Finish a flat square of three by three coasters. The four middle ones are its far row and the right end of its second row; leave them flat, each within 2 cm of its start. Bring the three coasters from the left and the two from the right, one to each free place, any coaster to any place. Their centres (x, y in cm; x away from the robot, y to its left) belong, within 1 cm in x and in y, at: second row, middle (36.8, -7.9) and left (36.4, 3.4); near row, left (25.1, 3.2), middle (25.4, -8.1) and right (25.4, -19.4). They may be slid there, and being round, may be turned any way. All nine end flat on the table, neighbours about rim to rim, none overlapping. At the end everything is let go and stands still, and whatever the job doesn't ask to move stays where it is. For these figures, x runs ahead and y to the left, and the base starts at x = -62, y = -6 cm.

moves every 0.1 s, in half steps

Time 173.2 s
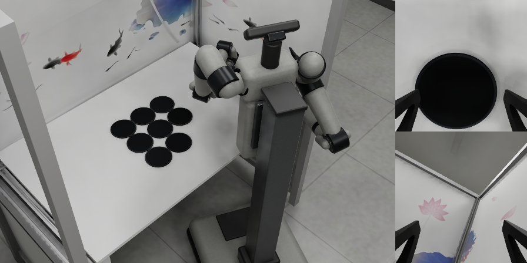C546 R579801645456413523587466537090e626837565 L533885700509596525594500467090e506823616

B515490500
B515490501
B512492501
B508495500
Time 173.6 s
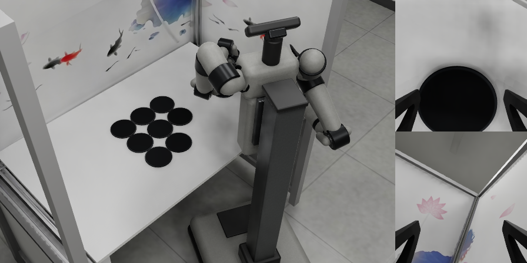C546 R580801649456413523587466537090e627837569 L534885704509596525594500467090e507823620

B505497500
hold
hold
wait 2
L499508510
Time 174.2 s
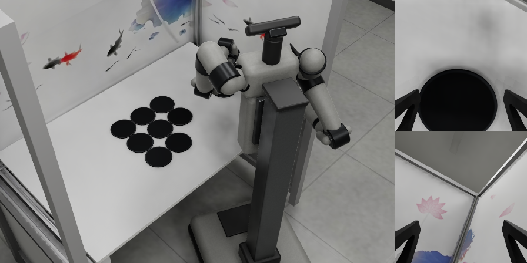C546 R580801650456413523587466537090e627837570 L534886705509596525594500467090e507822621

L498516518
L500514521
L504506520
L506506514
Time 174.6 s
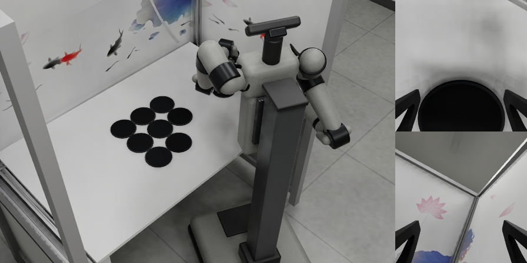C546 R580801650456413523587466537090e627837570 L534889708508597525595501467090e509820624

L503510509
L502510507
L503510505
L503510503
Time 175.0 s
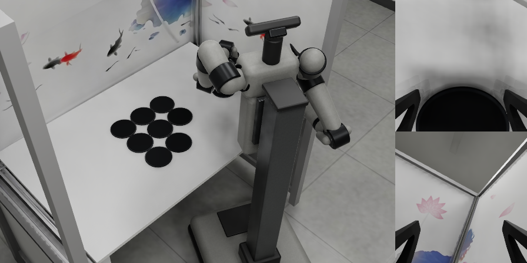C546 R580801650456413523587466537090e627837570 L534892709508597525595501467090e509819625

L504508501
L504502501
L504498501
L504498501
hold
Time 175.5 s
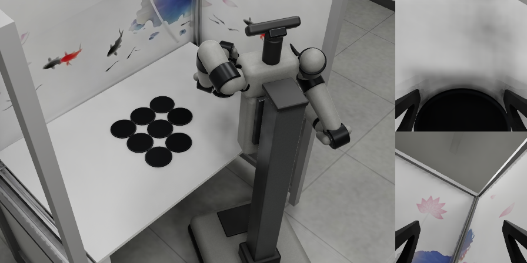C546 R580801650456413523587466537090e627837570 L534893709508597525595500467090e510819625

L501504496
L498508493
L496512486
L494514479
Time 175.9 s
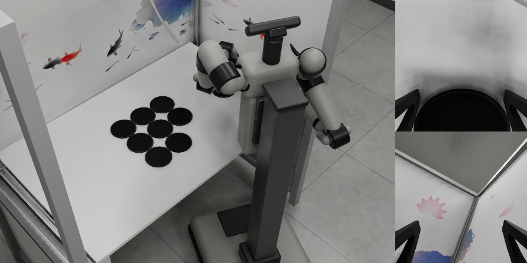C546 R580801650456413523587466537090e627837570 L534893708509596526595500467090e509820624

L491516470
L492516466
L486518458
L482520450
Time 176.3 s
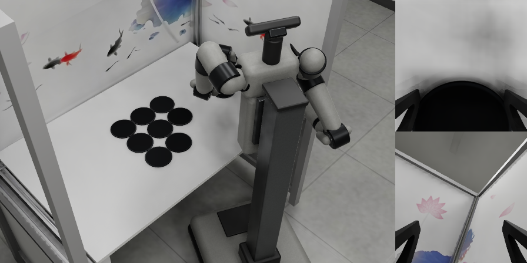C546 R580801650456413523587466537090e627837570 L533893705510595528594500467090e506824619

L481520443
L481520443
L481520443497500501500
L481518443
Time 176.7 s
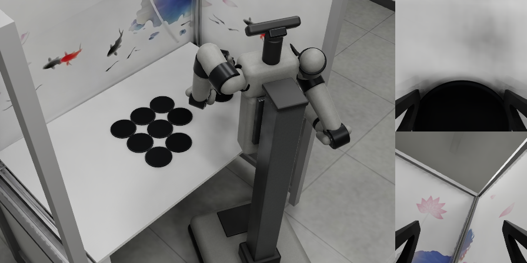C546 R580801650456413523587466537090e627837570 L530893698511595530594500467090e502829612

L481520441497500501500
L481518441
L484518440496498501500
L481518441496498501500e491526444
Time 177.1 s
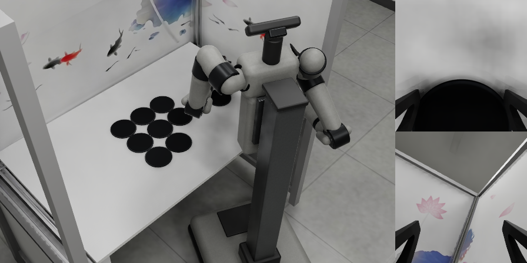C546 R580801650456413523587466537090e627837570 L527893691511594532595500467090e498832603

L484520440498498499500
L483518442
L482518444
L480518443496500501500
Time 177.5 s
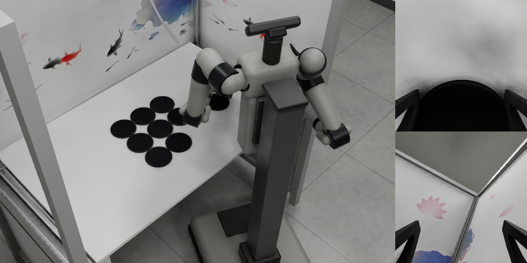C546 R580801650456413523587466537090e627837570 L525893684512593534595500468090e496836594

L480518443
L480518443
L480518443493500502500
L480516443493502502500
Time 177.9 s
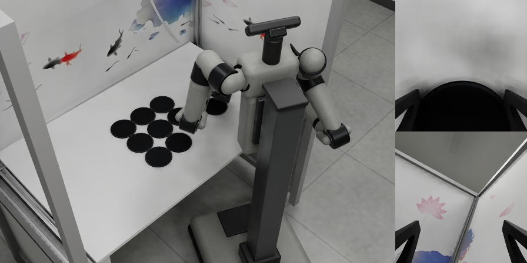C546 R581801650456413523587466537090e627837570 L522893677512593535595500467090e493837587

L482516444495502503500
L484514446495502503500e489502456
L484514446493502502500
L484514446491504501500
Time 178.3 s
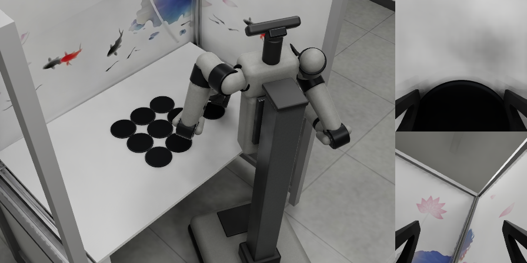C546 R581801650456413523587466537090e627837570 L519893670512593535594501466090e490836580

L484514446491504501500
L482514446493504502500
L484514444492506499500
L488512446492506499500
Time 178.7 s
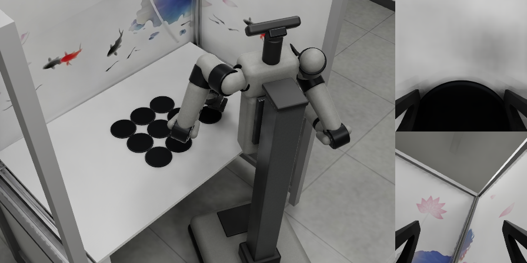C546 R581801650456413523587466537090e627837570 L516893663512594533593501464090e485834575

L486512445491506501500
L487512448491508501500
L486512447489510501500
L486512447489510501500
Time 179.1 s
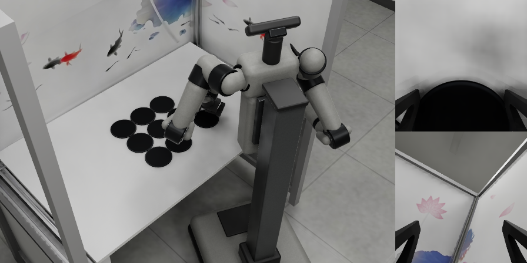C546 R581801650456413523587466537090e627837570 L513893656512594530591501459090e480831570

L484510446491510501500
L484510446491510501500
L483510448491512501500e452452487
L484510451491514501500e450444492
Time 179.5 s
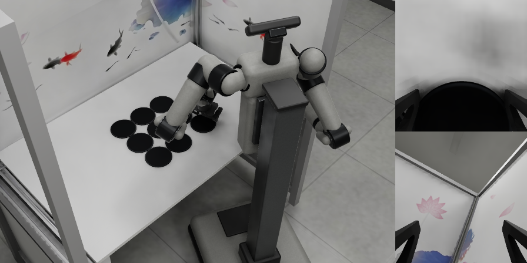C546 R581801650456413523587466537090e627837570 L510893649515595527588500452090e473824567

L485510462493510502500
L483508469495508503500
L485506468495510503500
L488506467495510503500
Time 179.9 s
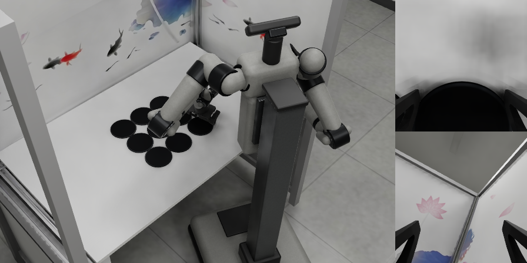C546 R581801650456413523587466537090e627837570 L508893645515596525585500447090e468817566

L491504476496506501500e477466505
L492504479496506501500e476464509
L489506475496508501500
L489506482497506501500
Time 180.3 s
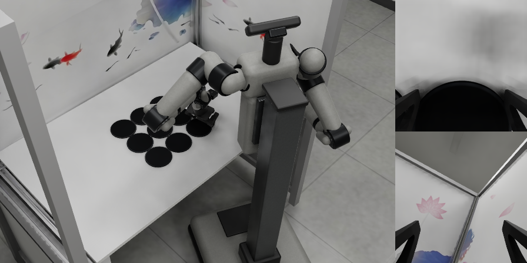C546 R581801650456413523587466537090e627837570 L507893643517595524582500443090e464812567

L490504480495506503500
L490502480495506503500
L493502483496504501500e484470510
L495500488e487474513
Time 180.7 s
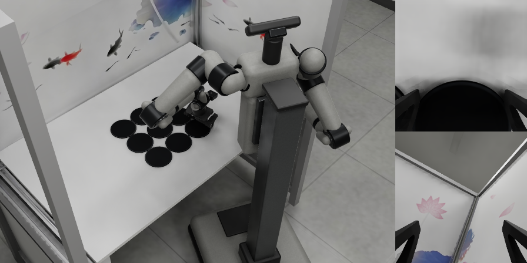C546 R581801650456413523587466537090e627837570 L506893641517596523580500440090e462808568

L497502489
L496502492
L499504491
L499504491
L499504491
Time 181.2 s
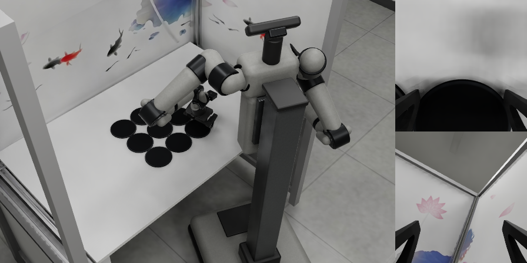C546 R581801650456413523587466537090e627837570 L506893641517596522580499440090e461807569

L500504494
L499502497
hold
L511492512
L521484526
L520486523
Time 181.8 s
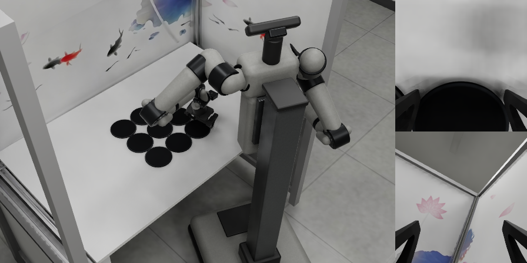C546 R581801650456413523587466537090e627837570 L507892641516597520580499441090e462809570

L520472530499500504500
L516460528493500510500
L519446527493502508500e507506549
L512442521494502506500e502496540
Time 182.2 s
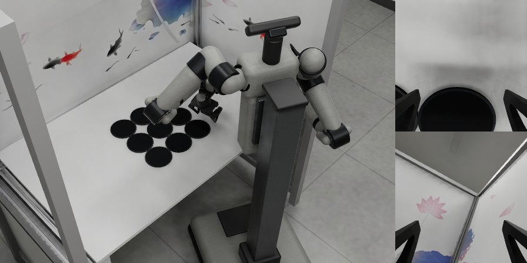C546 R580801650456413523587466537090e627837570 L510886643511599512580498440090e464811576

L498462512496500505500
L499482516
L506492513
L507492511
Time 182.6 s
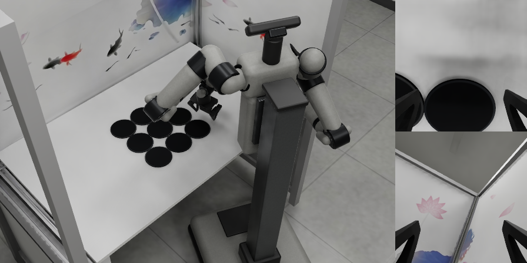C546 R580801650456413523587466537090e627837570 L509883643509599510581499441090e464811578

L505492510
L505492510
L503494509
L504496506
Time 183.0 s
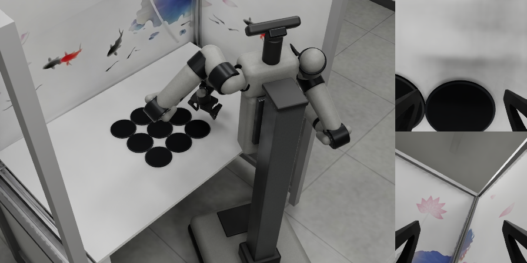C546 R580801650456413523587466537090e627837570 L509883644509599511581499441090e464811578

hold
hold
hold
hold
L507498517508498496500
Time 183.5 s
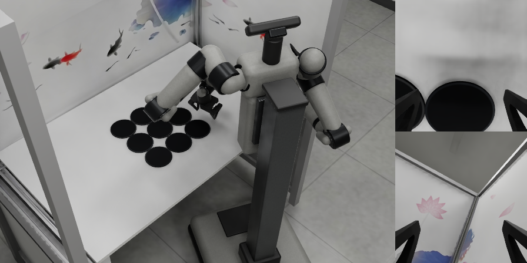C546 R580801650456413523587466537090e627837570 L509883645510599512581499441090e464811578

L519496533516496490500
L530490556526492483500
L537490567531490481500
L539480582540488475500
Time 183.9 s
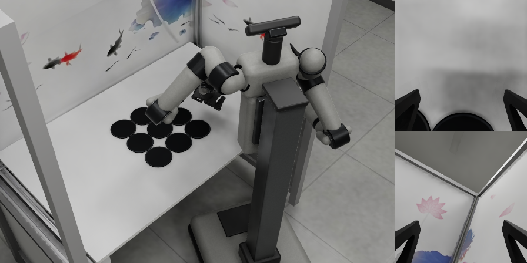C546 R580801650456413523587466537090e627837570 L515880658520593532584501446090e466814577

L540474591545486472500
L528464589547484473500
L525458584547484471500
L509448576548484476500
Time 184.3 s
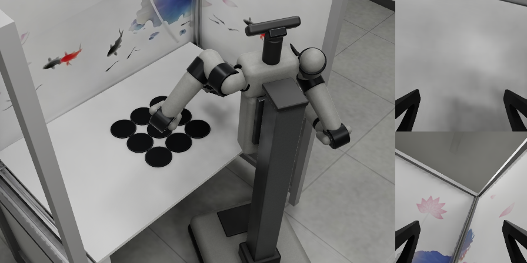C546 R580801650456413523587466537090e627837570 L521869677531570565590502456090e469820573

L503444568548484476500
L490436556547482477500
L482432549549482480500
L472426535549482484500
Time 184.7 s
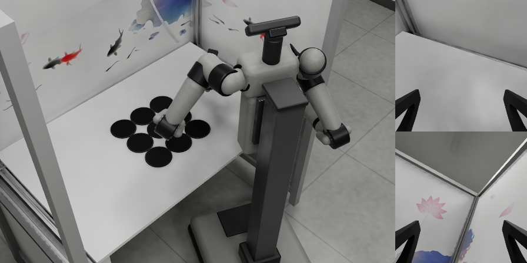C546 R580801650456413523587466537090e627837570 L519854690530537588595502467090e474825568

L467420525551482485500e539536464
L458422507552482488500e541536457
L462418494552484488500
L462420475553486492500
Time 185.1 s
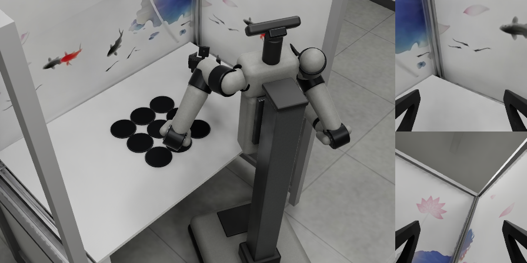C546 R580801650456413523587466537090e627837570 L509836692518498598598504482090e481831561

L455416464554484496500
L457424444552484500500e552528450
L458424430554484503500e563530449
L470432410553486505500
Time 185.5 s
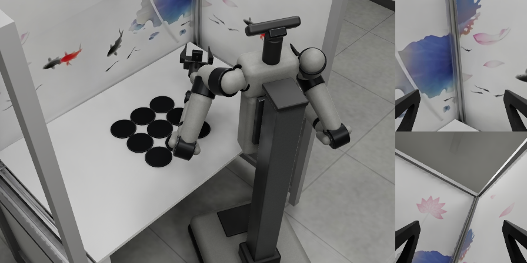C546 R580801650456413523587466537090e627837570 L499818680507459591600509497090e490835553

L478438398552488508500
L489444383552488515500e566514446
L496450370551488519500e577514445
L516464358548492522500
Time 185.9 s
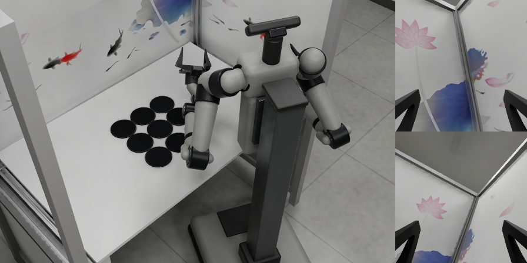C546 R580801650456413523587466537090e627837570 L496804656506428569598519511090e501838543

L528472354546494526500
L537484373538498525500e564498458
L536494394529498522500e562498465
L533502424518498516500
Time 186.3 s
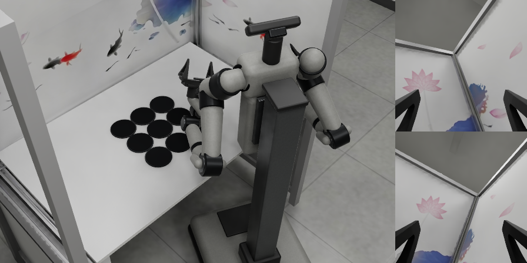C546 R580801650456413523587466537090e627837570 L503800632518415549593531519090e511837535

L524504445513500513500
L515502473506502506500
L507502492
L504504499
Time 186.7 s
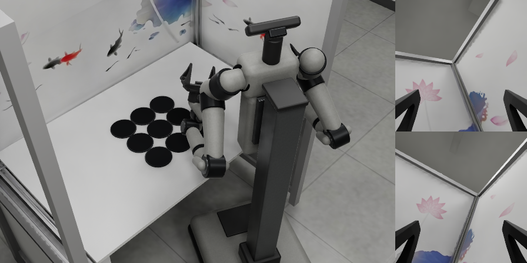C546 R580801650456413523587466537090e627837570 L505800626521413545592533521090e513837533

L504504501
L504502501
L504502501
hold
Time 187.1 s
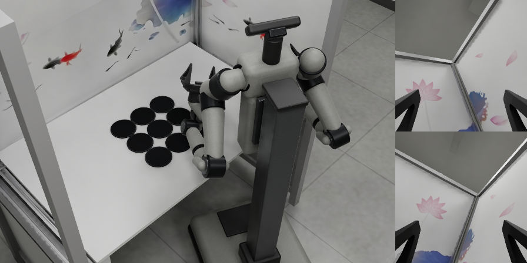C546 R580801650456413523587466537090e627837570 L505800626521413545592533521090e513837533

hold
hold
hold
hold
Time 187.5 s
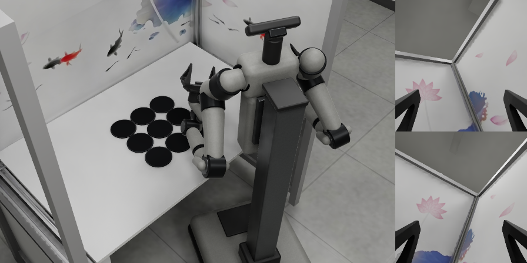C546 R580801650456413523587466537090e627837570 L505800626521413545592533521090e513836533

hold
hold
hold
hold
